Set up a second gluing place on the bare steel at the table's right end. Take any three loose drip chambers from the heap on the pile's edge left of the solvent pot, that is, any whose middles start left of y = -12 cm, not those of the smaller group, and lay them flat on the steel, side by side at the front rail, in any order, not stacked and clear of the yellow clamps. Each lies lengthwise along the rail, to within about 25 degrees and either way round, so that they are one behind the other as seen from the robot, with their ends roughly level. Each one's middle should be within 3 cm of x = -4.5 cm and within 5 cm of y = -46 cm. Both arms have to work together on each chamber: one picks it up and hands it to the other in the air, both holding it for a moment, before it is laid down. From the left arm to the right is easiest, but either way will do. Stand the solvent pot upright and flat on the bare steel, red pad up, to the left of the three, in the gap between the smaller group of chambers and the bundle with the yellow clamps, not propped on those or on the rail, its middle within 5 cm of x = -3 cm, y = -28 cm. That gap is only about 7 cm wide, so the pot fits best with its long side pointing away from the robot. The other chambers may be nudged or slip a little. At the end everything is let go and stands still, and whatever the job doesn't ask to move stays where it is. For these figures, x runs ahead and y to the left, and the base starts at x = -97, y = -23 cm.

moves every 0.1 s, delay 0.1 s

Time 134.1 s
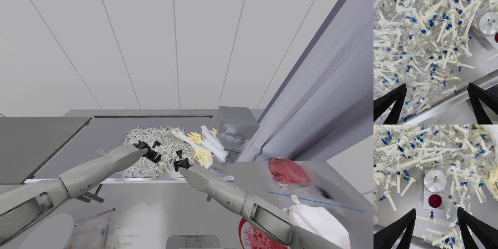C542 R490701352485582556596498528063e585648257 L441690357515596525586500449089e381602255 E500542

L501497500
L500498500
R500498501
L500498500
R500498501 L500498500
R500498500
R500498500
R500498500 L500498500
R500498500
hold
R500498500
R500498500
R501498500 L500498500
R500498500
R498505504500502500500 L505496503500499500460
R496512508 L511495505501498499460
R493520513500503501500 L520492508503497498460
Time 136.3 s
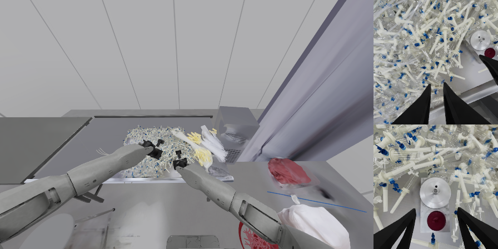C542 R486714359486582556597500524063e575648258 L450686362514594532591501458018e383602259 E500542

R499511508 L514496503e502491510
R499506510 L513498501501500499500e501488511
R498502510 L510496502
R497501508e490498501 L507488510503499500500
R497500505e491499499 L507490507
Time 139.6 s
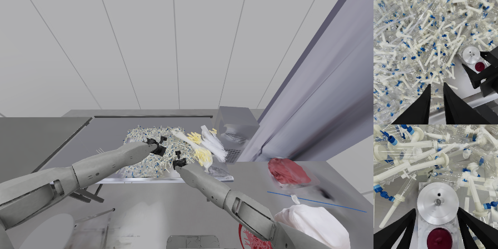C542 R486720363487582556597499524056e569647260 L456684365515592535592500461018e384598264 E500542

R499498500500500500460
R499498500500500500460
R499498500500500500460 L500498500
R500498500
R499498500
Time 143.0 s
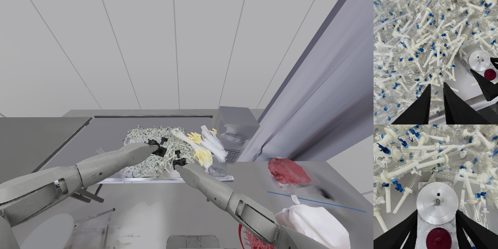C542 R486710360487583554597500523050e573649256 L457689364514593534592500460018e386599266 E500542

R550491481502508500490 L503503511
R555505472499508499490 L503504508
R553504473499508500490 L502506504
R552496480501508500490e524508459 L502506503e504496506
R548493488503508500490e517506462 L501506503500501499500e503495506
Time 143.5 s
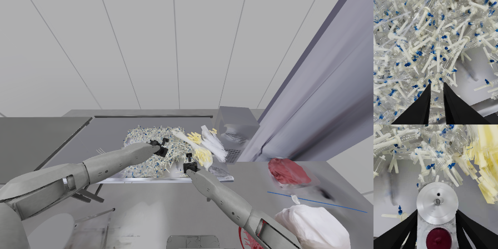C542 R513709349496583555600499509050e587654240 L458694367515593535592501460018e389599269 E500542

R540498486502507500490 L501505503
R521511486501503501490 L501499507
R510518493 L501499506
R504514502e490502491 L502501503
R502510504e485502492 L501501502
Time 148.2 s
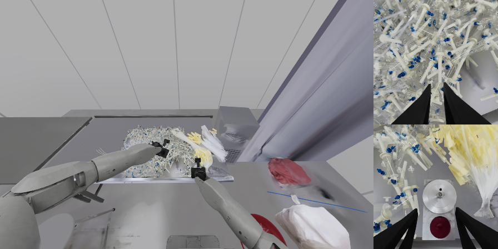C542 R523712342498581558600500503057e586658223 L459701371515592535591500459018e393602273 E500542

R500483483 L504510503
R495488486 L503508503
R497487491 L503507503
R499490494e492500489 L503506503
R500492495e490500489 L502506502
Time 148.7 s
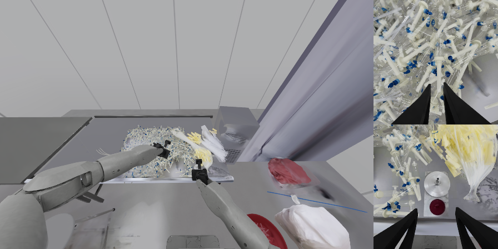C542 R524706337500581558600499503057e586658216 L460706373515592536591500460018e396604274 E500542

R499495495 L503505502
R496496494 L503504502
R498496497 L503502501
R499497499
R499498499
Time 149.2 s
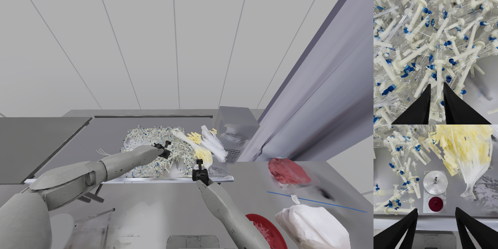C542 R525704336500581558600499502057e584659213 L460707373515592536591500460018e398605275 E500542

R499498499
R499498499
R498498499
R499498499
hold
L499498500
L499498500
L499498500
L500498500
L500498500
L499498500
L500498500
L500498500
L500498500
L500498500
L500498500
hold
L500498500
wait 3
L500498500
L500498500500500500482
L500498500500500500482
L500498500500500500493
L500498500500500500495
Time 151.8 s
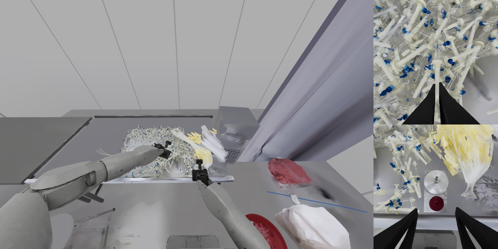C542 R524704336499581558600499503057e584659213 L461708373516592536591500459006e398605275 E500542

L500498500500500500495
L500498500500500500495
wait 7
R501495501502497502471 L500497500
R502492502504494505471 L500494500
R505485504508489508483 L500491500
R514483507511486509500 L501489500
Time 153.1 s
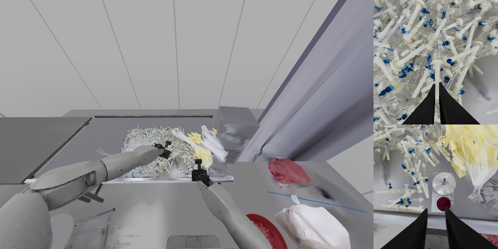C542 R521701336487578561599508511026e591657213 L462707373516592535591500459005e397605275 E500542

R518479508514482510500 L499483500
R519475510516479512500e570476510 L497476502
R516470510518477514500e568472512 L498463503505505493495
R518469511519476515500e566469514 L499453503510511486495
R519469510519475515500e558469515 L504457496514515481495
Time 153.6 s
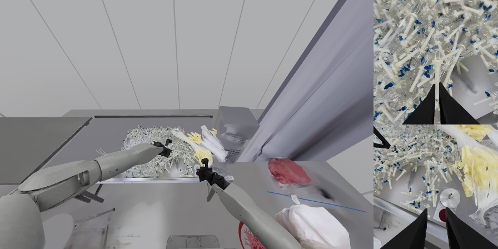C542 R524691338451556567587524544027e615650216 L466695372530588538586492450005e392602272 E500542

R520468511519475515500e548471517 L507465490515515478495e473492470
R521471512518477514500e535476518 L520480480515517476495e483504472
R519474512517479513500 L529496468514518476495
R514476511516480513500 L535504465514519477495
R509476510516481513500 L538501468514519476495
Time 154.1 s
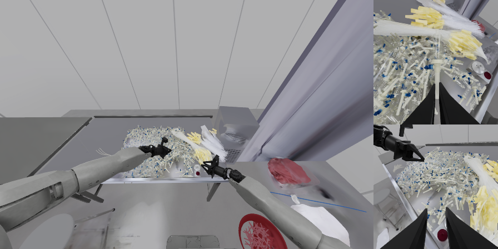C542 R530679340417522551556526579027e630641223 L474683366569558544564481426006e384600262 E500542

R504479510515481513500 L536498473515518476495
R499481509515481514500 L538496475515518476495
R491485508513483513500 L540497475515517476495
R486488507511486511500 L541497475514517476495e537540502
R485492504509489509500 L537499476512515479495e538538501
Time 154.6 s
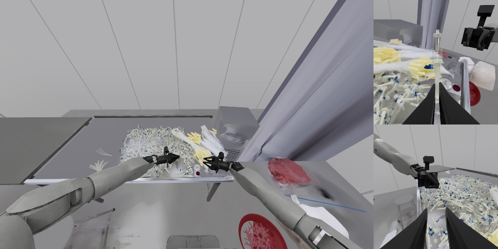C542 R530671342402489519518512598027e624642236 L493679352597507523523487404005e394614261 E500542

R487492504508491508500 L532502478510513482495
R491494504506493506500 L525504481507510487495
R493495504505494504500 L519499490506507489495
R495495503504495503500 L514497493504505492495
R495496503503496503500 L510497497504504494495e519515496
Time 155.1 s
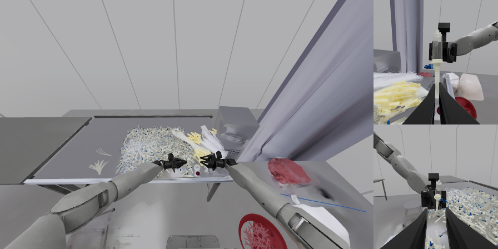C542 R526669342402479506505505600027e615644244 L504680343598483506505496400006e407626263 E500542

R496496502502498502500 L508498497503503496495e516514493
R496497502502498502500 L506501496501501496495
R498497501 L507505490500503498495
R498496502502499501500 L506502494501502498495
R499497501 L503499499
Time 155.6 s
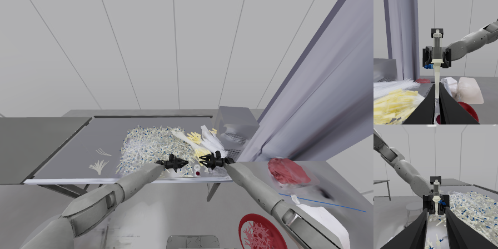C542 R524669342403476501501502600027e612645247 L507679342597477500500501400005e413631261 E500542

R500497501 L501496502e504503497
R500497501 L500497501e503503496
R500498501
R501498501 L503502496
R500498501 L503501497
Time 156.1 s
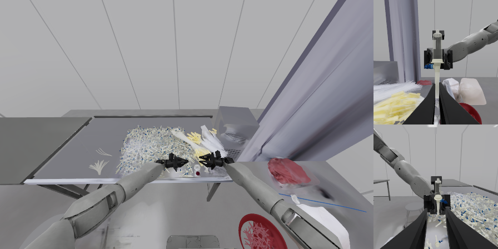C542 R524669342403475501501501600027e612645247 L507678343597476500501502400005e414632261 E500542

R500498500 L501498500
L500498501
R500498500 L499498501
L499498500
L500498500
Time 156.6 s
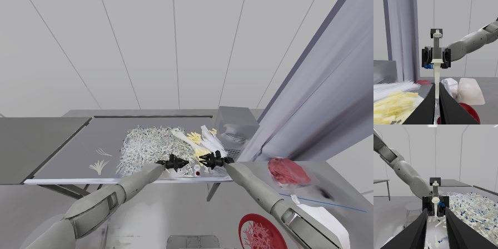C542 R524669342403475501500501600027e611645247 L507679342597476500500502400005e414632261 E500542

hold
R500498500 L500498500
R500498500 L500498500
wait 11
R493496500
R486495499
R477493499500499500500
R471491499
R473490500
R478491500
R485494500
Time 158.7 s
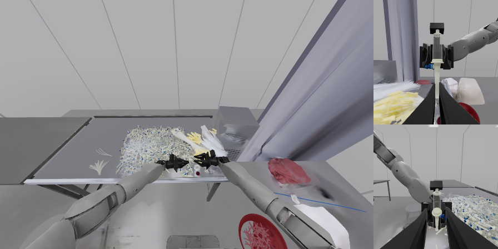C542 R514666342403475500499500600027e608646248 L507679342597476500500502400005e414632261 E500542

R488495500
R491496500
R492496500
R493497500
R494497500
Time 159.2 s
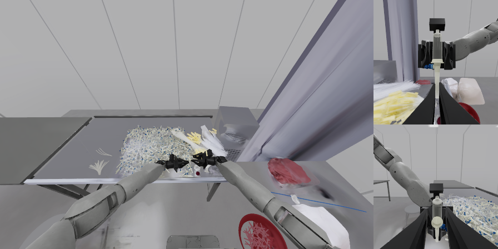C542 R509665342403475500500500600027e606646249 L507679342597476500500502400005e414632261 E500542

R496497500
R498498500
hold
hold
hold
R499498500
R499498500
R499498500
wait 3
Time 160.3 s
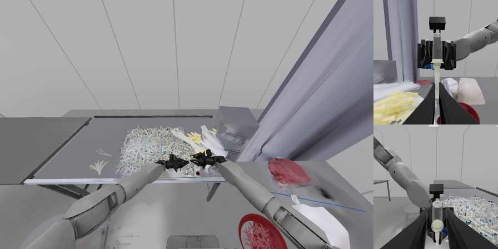C542 R508665342403475500499500600027e606646249 L507679342597476500500502400005e414632261 E500542

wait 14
R501499500500499500473
R500498500500499500473
R500497501500500500486
R500498500500500500489
R501499499499500500489
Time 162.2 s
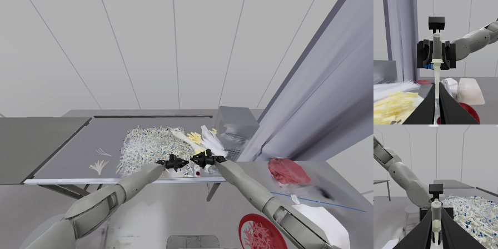C542 R508664342403475500499501600012e606646249 L507679342597476500500502400006e414632261 E500542

R501499499499500500489
hold
R500498500
R500498500
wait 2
R500498500
R500498500
R500498500
R500498500
R500498500
R500498500
R500498500
R500498500
R500498500
R500498500
R500498500
R500498500
R500498500
R500498500
R500498500
R500498500
R500498500
R500498500
R500498500
R500498500
R500498500 L500498500500500500515
R500498500 L500498500500500500515
L500499500499500500513
L500498501
L500498500
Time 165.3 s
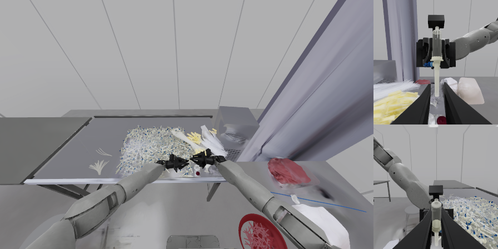C542 R508664342403475500499501600013e606646249 L507679342597476500500502400019e414632261 E500542

L500497500
L499498500
R509501500 L491500500
R517503501 L483503500
R534510500500500495490 L465508504497497503500
R550517501501501489490 L449512510493492506500e480496482
R553522501501501477490 L445511519485485513500e462486475
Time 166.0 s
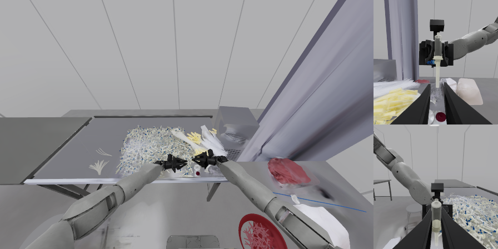C542 R514666342403478498498501600013e610644249 L501680343597477502502499400019e412631259 E500542

R547524502500501467490 L450510523479479518500
R539521500501500463490 L460508518477480520500
R536516501502499463490 L461500524478478519500
R536514503502499463490e534472505 L461499525478478520500
R535514502502499464490e526475507 L463496525479479519500
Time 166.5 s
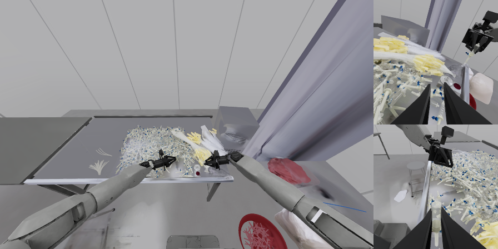C542 R536681341409541498499501600013e632632249 L478687356588519543547467418019e392621250 E500542

R533516501501500465490 L464496526479479518500
R531517500501500465490 L466496526479479518500
R532515503502500464490 L466496526479479518500
R532512505502499465490 L469494527479479517500e501494509
R532511505502499466490 L470495527479479517500e509501514
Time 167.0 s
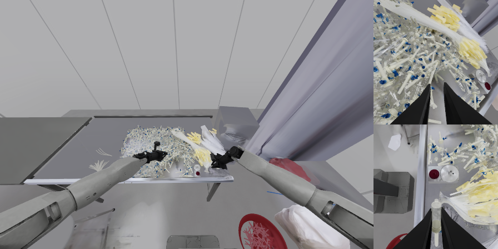C542 R551693340451587499498500600013e639623255 L458689369553564555584464460019e385612250 E500542

R531512505502500466490 L473498526479479517500
R525515505502500471490 L482503520481483514500
R520517505501500476490 L486501522484485512500
R510518505501500486490 L491506520489489508500
R502518504501500493490 L496510519493493505500
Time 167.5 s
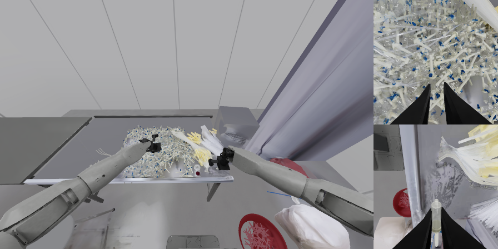C542 R565704340497600500498500600013e637619263 L445691379519589542598481498019e392614259 E500542

R500515503 L501512514497497503500
R500515500e490510497 L503512509e510497513
R498511499e492509495 L504509505e504494510
R497510497 L501505506
R497506497 L499498509
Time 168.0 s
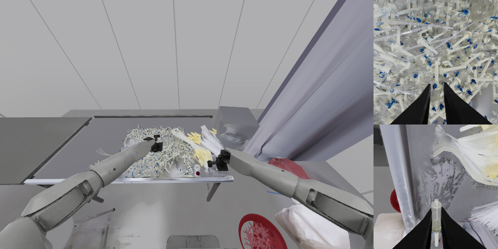C542 R566709342499600502499498600013e634622264 L446699382515591538599484500019e398615265 E500542

R498504499 L501497508
R498502500 L502498504
L502498502e499495503
R498499499 L501497502
R499499499 L499496502
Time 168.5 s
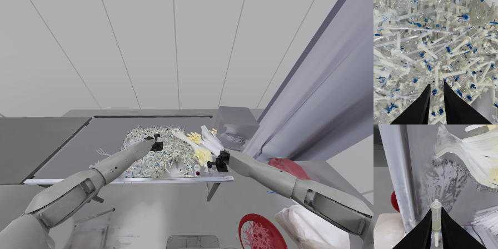C542 R565711342499600501499499600013e633623263 L447699384515591539599483500019e399615267 E500542

L499496502
hold
R499498500
R499498500
R500498500
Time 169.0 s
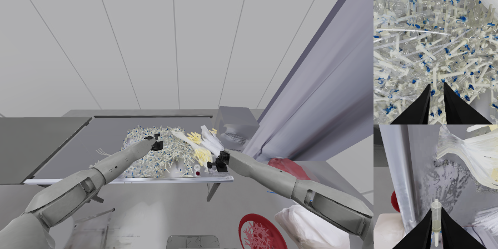C542 R565711341499600501498499600013e633623263 L447698384515590540599483501019e399615267 E500542

R500498501
R500498501
R500498500
R500498500
R500498500
R500498500
R500498500
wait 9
R500504500 L500503503
R500510500 L500507505
R498514498499499500490 L498510507501499500500
R498516496 L503510506
R497514497 L505509505
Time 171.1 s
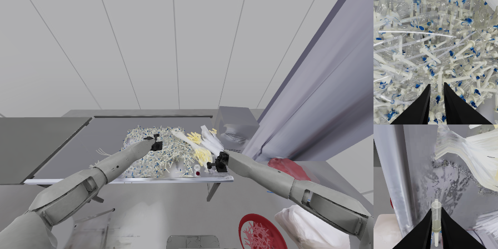C542 R565715342499600501498499600012e631624263 L445701386515590541598483502019e400615268 E500542

R498513498 L503508504
R498510497 L503506505e505496508
R498508498 L502505505e505495508
R499507498 L501502505
R499507498 L502501506
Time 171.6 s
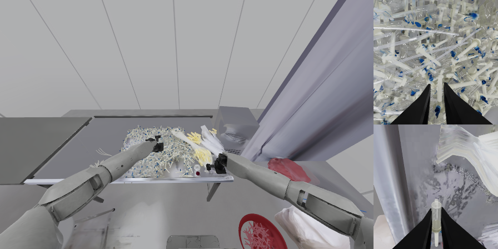C542 R565720342499600501498499600012e629626263 L446706387515590540598483501019e403616271 E500542

R499506498 L502502504
R499505498 L502502502
R499503498 L502501501
R499501498
R499500498
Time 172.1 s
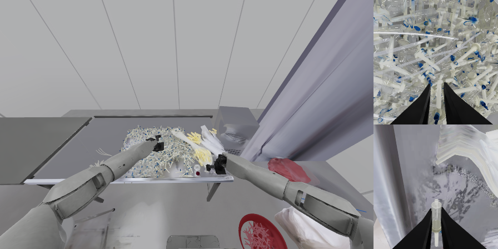C542 R565723342499600501498499600012e628627263 L446707389516590541598482502019e405616272 E500542

R499500498
hold
L501498500
L501498500
hold
hold
L500498500
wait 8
R500498500
hold
hold
hold
hold
hold
R500498500
R500498500500500500518 L500498500500500500481
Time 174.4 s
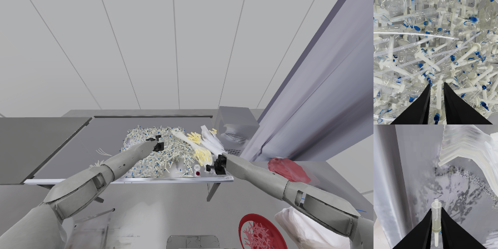C542 R565723341499600500498500600012e628627263 L446707389515590541598482501019e405616272 E500542

R500498500500500500518 L500498500500500500481
R500498500500500500516 L500499500500500500493
L500499500500500500495
L500498500500500500495
L500498500500500500495
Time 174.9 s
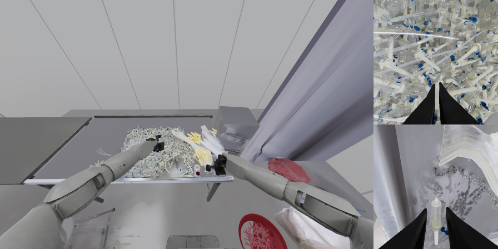C542 R565723341499600500498500600029e628627263 L446707389515590541598483501006e405616272 E500542

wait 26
R501497500 L500496500
R500494500 L500495500
R500490501 L500491500
R500487501 L501489500
R502481501 L501483501
R504475503 L497478502
R499462502502503504500 L497465502507502499495
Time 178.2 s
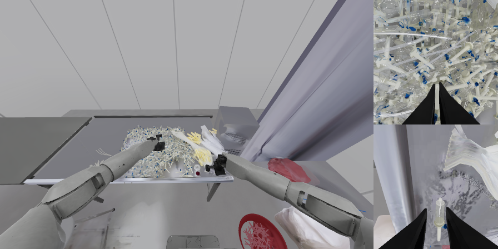C542 R563719340498600500497500600029e629626262 L448704389516590540598482501006e403615271 E500542

R493452501503505509500 L498456502513506497495
R480456494507509520500 L511453490521510494495
R472467488509513527500 L520456479526512493495
R463478475509515533500e509526434 L537471462526513492495
R455479467508516538500e503532424 L546487453523513493495
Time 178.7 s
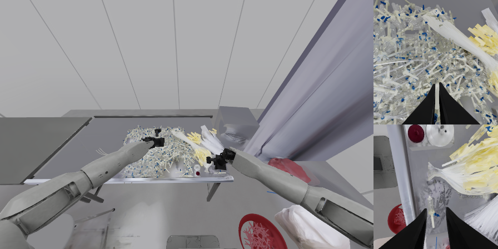C542 R555700340473596512511491599029e637626253 L456679386532566568595478477006e390610261 E500542

R453475472510517539500e498531424 L552492452522513493495
R459472480510517536500e496527431 L536496469513509495495
R459470480511518537500e492527429 L533492473514508495495
R464472482509517534500e490524436 L518490487510504497495
R460473478509517535500e485525433 L531486477515508495495e502511485
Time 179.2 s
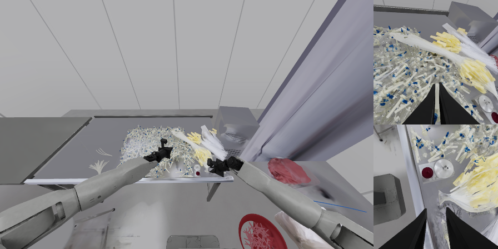C542 R544695336448582524526488596029e637633237 L475677371548544576588479457006e386613251 E500542

R466477480508515531500e484522441 L522493482510506497495e503509488
R464475481508516533500e478523439 L533495470514508495495
R471479483506513527500e480518450 L525499477508506497495
R468480486507514530500e470521450 L535491474513508495495
R465482489509515533500e460524451 L542488469518509494495
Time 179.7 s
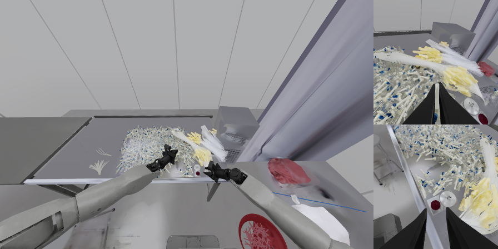C542 R530684330425548546549493587029e629642217 L488673361559523577581486442005e387618246 E500542

R468489496508514531500e455523462 L543484470520510493495
R474496501505511526500 L540491470514509494495
R484499507504508519500 L530494477510507496495e513516493
R492495513505507515500 L523493483509505497495e511513493
R495495512503506510500 L515495489507503497495
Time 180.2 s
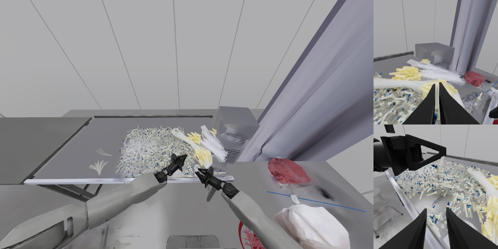C542 R518681330422509562563508577029e613651204 L504665349570496571571498430005e392624244 E500542

R496497508502505508500 L513499489505503498495
R498497506502503506500 L509497494504502498495
R497496505502502505500 L507497495503501499495
R499498504501502503500 L506498496
R500497504501502503500 L506498496502501499495
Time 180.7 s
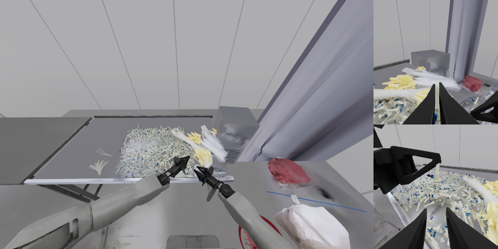C542 R517682333425501566566511574029e607653204 L508665346572490568569501427005e394626243 E500542

R500496503 L504498497
R501497502 L503498498
R501497502
R502497502
R501497501
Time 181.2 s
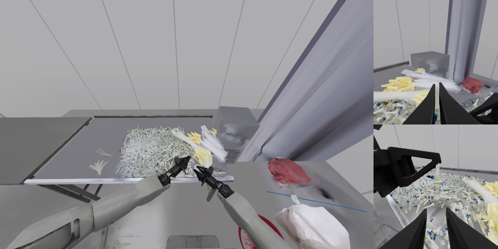C542 R517681333426499567567512574029e605654204 L509664346573488568568501427005e395627243 E500542

R500498501
hold
R500498500
R500498500
R500498500
hold
R500498500
R500498500
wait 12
R495498505
R490497510499500500500
R483496515498500501500
R478492520
R479492518
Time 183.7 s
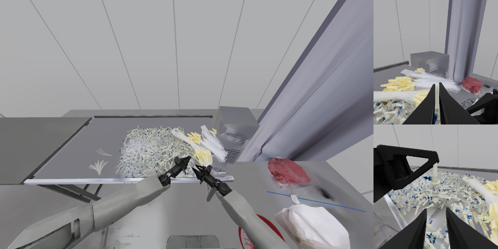C542 R513681338426500567567514573029e602655207 L510665346573489568568501427005e395627243 E500542

R483494515
R488497511
R490499509
R492498507
R493497505
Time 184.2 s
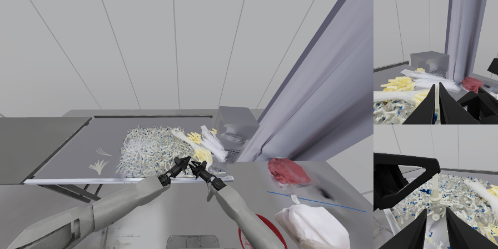C542 R507680343426499567567514573029e597656212 L510665346573489568568501427005e395627243 E500542

R494497504
R495499503
R496499502
R497498501
R497498500
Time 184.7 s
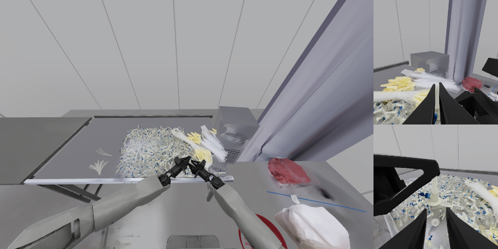C542 R506680344426499567567514573029e596657214 L510665346573489568568501427005e395627243 E500542

R498498500
R498498500
R499498501
R499498500
R499498500
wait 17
R500498500499500500471
R500499500499500500471
